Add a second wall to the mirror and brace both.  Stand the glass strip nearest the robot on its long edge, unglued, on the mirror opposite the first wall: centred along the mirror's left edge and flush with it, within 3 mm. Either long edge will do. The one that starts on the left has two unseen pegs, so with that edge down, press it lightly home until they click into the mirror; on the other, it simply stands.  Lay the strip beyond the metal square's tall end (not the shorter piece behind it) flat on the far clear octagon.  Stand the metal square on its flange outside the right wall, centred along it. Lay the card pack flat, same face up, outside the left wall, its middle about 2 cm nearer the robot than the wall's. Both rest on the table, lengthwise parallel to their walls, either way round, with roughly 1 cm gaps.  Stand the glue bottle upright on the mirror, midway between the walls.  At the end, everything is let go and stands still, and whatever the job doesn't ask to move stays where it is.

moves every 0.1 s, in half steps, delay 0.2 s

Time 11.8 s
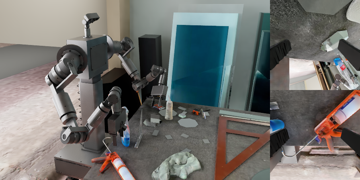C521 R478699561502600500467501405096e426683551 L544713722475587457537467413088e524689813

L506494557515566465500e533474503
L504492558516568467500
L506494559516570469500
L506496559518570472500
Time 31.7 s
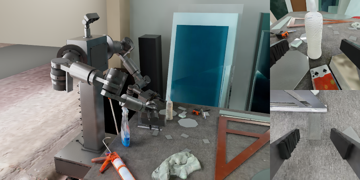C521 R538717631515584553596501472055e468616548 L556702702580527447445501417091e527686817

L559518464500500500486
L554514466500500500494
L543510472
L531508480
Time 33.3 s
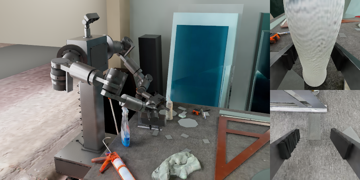C521 R538717631515584553596501472056e468616548 L573707691580527447444500417048e531682811

L500500500500500500493
L500500500500500500493
hold
hold
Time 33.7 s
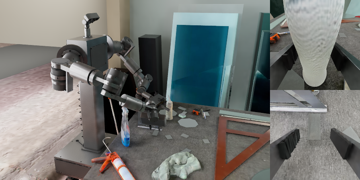C521 R538717631515584553596501472056e468616548 L573707691580527447444500417048e531681811

hold
L497480499
L494458496
L463438473499516498490
L431428450499530498490
L410452443500542500490
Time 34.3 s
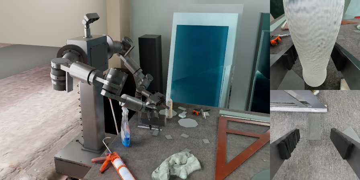C521 R538717631515584553596501472056e468616548 L569699688577527442440500420048e533680811

L396480439500552500490
L400514453499544498490
L409538465499536498490e490516514
L439544479502522499490
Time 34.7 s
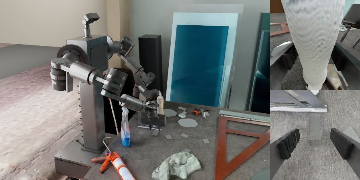C521 R538717631515584553596501472056e468616548 L547694676553526419417500445048e536678813

L474540492502506499490
L488520496
L497506499
L500500500
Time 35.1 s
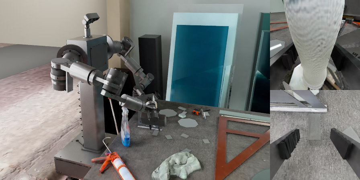C521 R538717631515584553596501472056e468616548 L538702673545527415412501453048e534680814

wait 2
L500510500
L499520503499502503490
L499518503
L503512501
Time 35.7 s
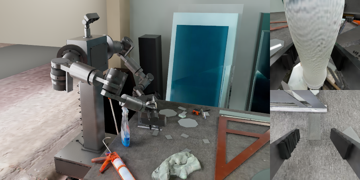C521 R538717631515584553596501472056e468616548 L538704673544526414411500454048e534680814

L500508500
L500508500
L500504500
hold
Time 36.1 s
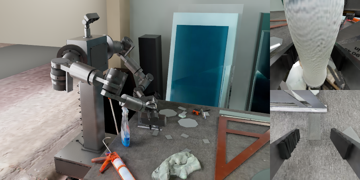C521 R538717631515584553596501472056e468616548 L538706673544526414411500454048e533681815

L500500500500500500532
L500500500500500500532
L500500500500500500512
hold
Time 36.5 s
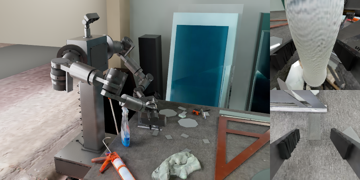C521 R538717631515584553596501472056e468616548 L538706673544526414411500454080e533681816

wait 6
L488490521
L477480544
L467474567
L459466581
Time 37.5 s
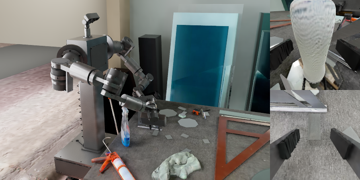C521 R538717631515584553596501472056e468616548 L536704678544526414411500454080e533682819

L460460580
L462454573
L482456534e487512522
L501460497e490508495
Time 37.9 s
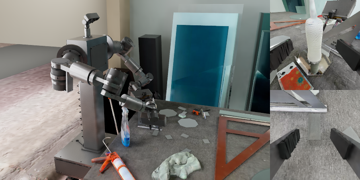C521 R538717631515584553596501472056e468616548 L527695694544526414411500454080e534684829

L502476493
L501492497
hold
hold
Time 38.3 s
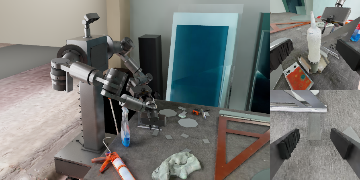C521 R538717631515584553596501472056e468616549 L527690694544527414411500454080e533685830

R499516504500502500495
R498534511501504502495
R498536513
R500532513
R500524511
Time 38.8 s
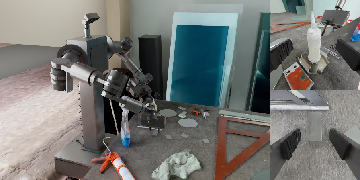C521 R538723633515584553595502470052e469619550 L527690694544526414411500454080e533685830

R500518506
R501512504
R501508504
R501504502
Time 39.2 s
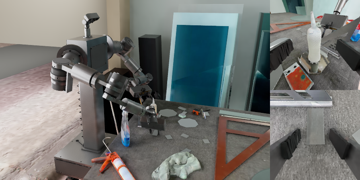C521 R538727634515584553595502470052e470622552 L527690694544526414411500454080e533685830

hold
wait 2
R500500500500500500495
R500500500500500500495
R500500500500500500491
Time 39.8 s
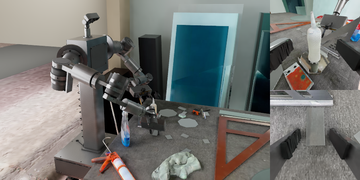C521 R538727635515584553595502470049e470623552 L527690694544526414411500454080e533685830

R500500500500500500491
R500500500500500500491
R500500500500500500491
R500500500500500500491
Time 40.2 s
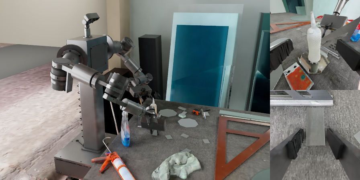C521 R538727635515584553595502470037e470623552 L527690694544526414411500454080e533685830

R500500500500500500491
R500500500500500500491
R500500500500500500495
R500500500500500500495
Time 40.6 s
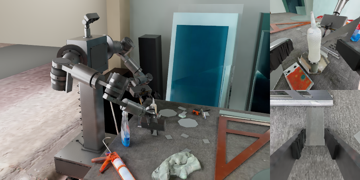C521 R538727635515584553595502470034e470623552 L527690694544526414411500454080e533685830

R500500500500500500495
R500500500500500500505
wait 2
R502482499
R504464499
R536458489501508497500
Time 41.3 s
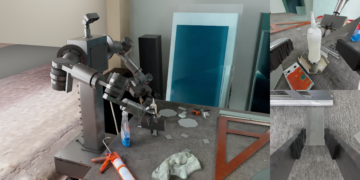C521 R538726635515584553596502470034e470622552 L527690694544526414411500454080e533685830

R565454481503512497500
R590470498506520498500
R611488514509526497500
R607498532511528494500
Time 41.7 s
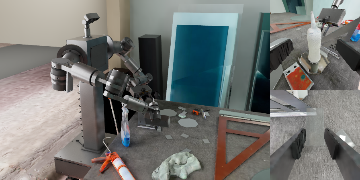C521 R551717632521582553592501461034e472620556 L527690694544526414411500454080e533685830

R603504546509530495500
R597508559509528495500
R592508569510528492500
R583508577510530492500
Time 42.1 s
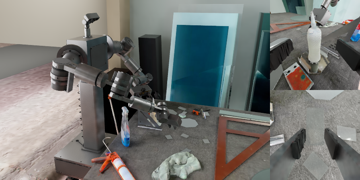C521 R576718641537577552581501441034e478627571 L527690694544526414411500454080e533685830

R577508585510532492500
R563504594509534490500
R552502598509536490500
R524500580506528492500
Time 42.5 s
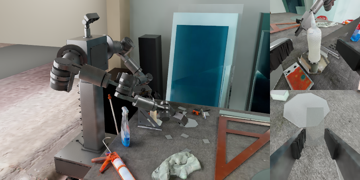C521 R594718658556569545562501422034e483632592 L527690694544526414411500454080e533685830

R503498563504522492500
R497502539502514493500
R492510526501508496500
R496508512
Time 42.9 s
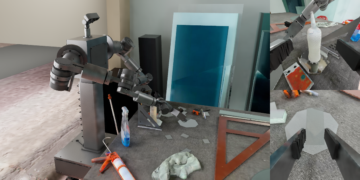C521 R597719671567564537547501412034e484631605 L527690694544526414411500454080e533685830

R499502504
hold
hold
hold
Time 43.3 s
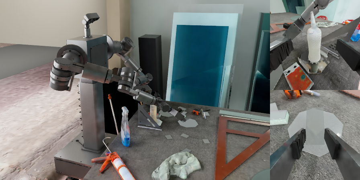C521 R596720672569564536545501411034e485631609 L527690694544526414411500454080e533685830

R501512502
R503524503
R503524503
R503520503
R501514504
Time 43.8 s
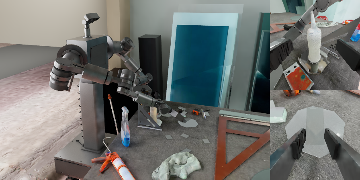C521 R597723673569564535545501411034e483635610 L527690694544526414411500454080e533685830

R501510502
R500506500
hold
R498500501498498501519
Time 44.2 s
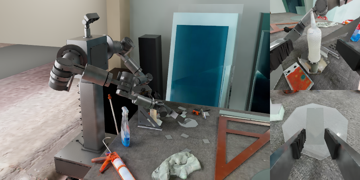C521 R598725673569563535545501411034e482639612 L527690694544526414411500454080e533685830

R500500500498498501519
R502500499500500500506
hold
hold
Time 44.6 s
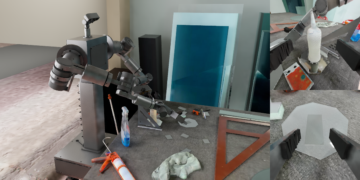C521 R598725673568564535546501411052e482639612 L527690694544526414411500454080e533685830

hold
hold
hold
hold
hold
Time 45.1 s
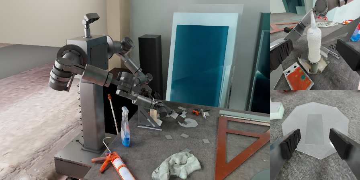C521 R598725673568564536546500411052e483634611 L527690694544526414411500454080e533685830

R490472495
R480442490
R474414480
R467398480
R483402483
R497422492
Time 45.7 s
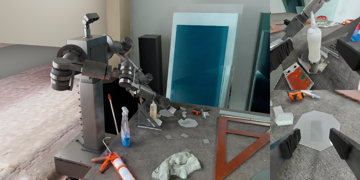C521 R591709670568564536545502411053e487615606 L527690694544526414411500454080e533685830

R501460497
R502490499
hold
hold
